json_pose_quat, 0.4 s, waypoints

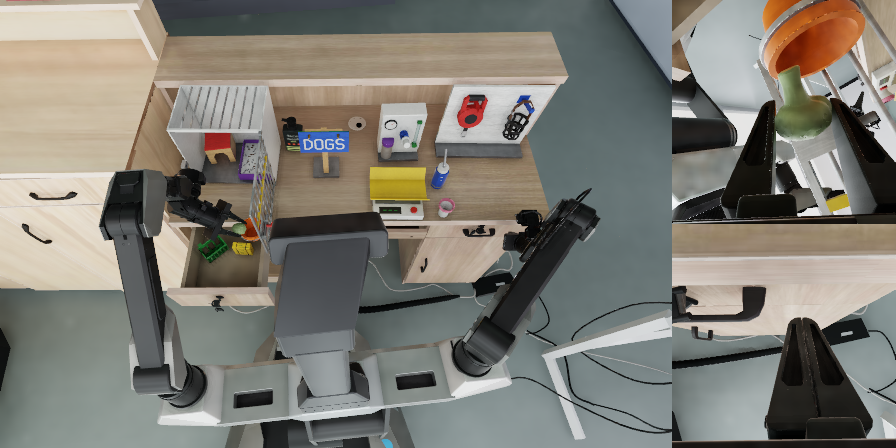R 336 -585 -41, 71 -7 -70, -9 -100 0, 0. L 369 214 100, -3 -61 -79, 78 -51 36, 31. Camera -109 -16 997, 46 -3 -89, -10 -100 -2
{"right": {"position": [0.336, -0.585, -0.041], "rotation": [0.018, 0.921, -0.044, 0.386], "gripper": 0.000}, "left": {"position": [0.369, 0.214, 0.100], "rotation": [0.284, 0.854, 0.407, -0.156], "gripper": 0.031}}

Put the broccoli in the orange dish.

{"left": {"position": [0.382, 0.199, 0.102], "rotation": [0.288, 0.838, 0.431, -0.174], "gripper": 0.000}}
